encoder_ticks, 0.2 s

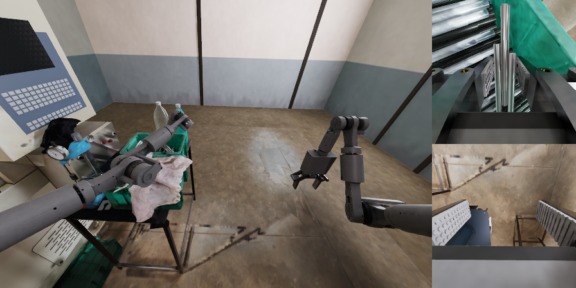R joints -60 79 118 -106 20 141 -2, 496 -414 89, -1 -1 -100, 1 -100 1, 81. L joints 2 109 -112 -18 43 86 -89, 785 311 118, 43 45 -79, 84 -52 16, 29. Torso joints 26. Base. Camera 57 1 629, 82 -1 -57, 0 -100 2
1363,2949,3396,845,2274,3655,2030,81,2069,3284,777,1838,2533,3025,1040,29,26,0,0,2048

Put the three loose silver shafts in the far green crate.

1363,2949,3396,845,2274,3655,2030,81,2070,3285,777,1839,2534,3022,1038,44,26,0,0,2048
